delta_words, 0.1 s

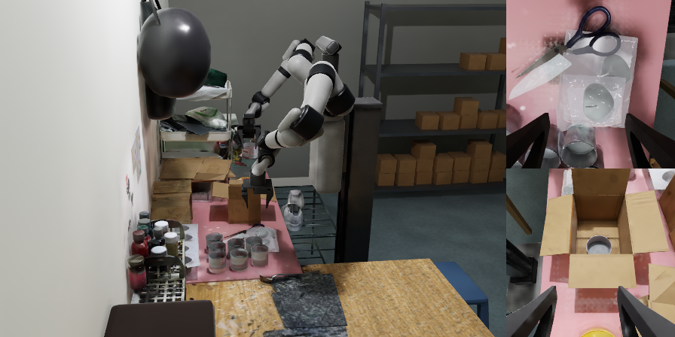R -16 656 2071, 2 64 -77, -100 0 -2, 50. L 15 763 1703, -1 100 9, 100 1 3, 65. Camera 897, 0 34 94, 100 0 0

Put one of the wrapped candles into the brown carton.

R right 0 tipaway 0 close 1 L right 9 down 11 near 13 tipnear 1 close 1
